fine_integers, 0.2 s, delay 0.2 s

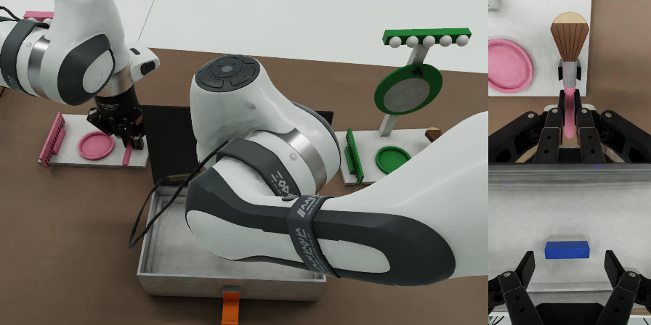R 358 38 99, -1 -2 -100, 4 -100 2, 78. L 559 277 63, 1 0 -100, 4 -100 0, 12. Camera 36 4 733, 59 4 -81, 9 -100 1
35802,3812,9921,31225,680,-195,7826,55931,27656,6335,-31367,-651,-101,1194

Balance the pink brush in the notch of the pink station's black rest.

35704,3994,6936,31313,696,-51,7771,55437,27649,4919,-31382,-671,-97,0
